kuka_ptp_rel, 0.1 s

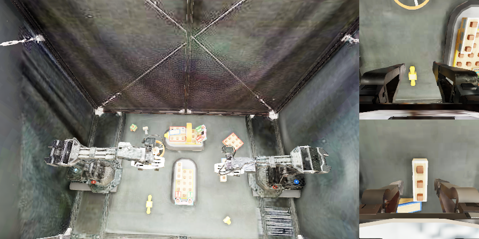R joints -5 -13 47 0 55 86, 16 -227 81, -1 0 -100, 1 100 0, 52. L joints 2 -12 19 -1 82 -88, 4 171 212, -1 -3 -100, -2 -100 3, 44. Camera -219 19 1228, 44 2 -90, 3 -100 0

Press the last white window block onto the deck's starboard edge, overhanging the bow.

R: PTP_REL {A1 0.01, A2 0.55, A3 0.16, A4 0.00, A5 -0.72, A6 0.00}
R: GRIP(52.6)
L: PTP_REL {A1 -0.06, A2 -1.56, A3 1.01, A4 0.00, A5 0.53, A6 -0.18}
L: GRIP(45.3)
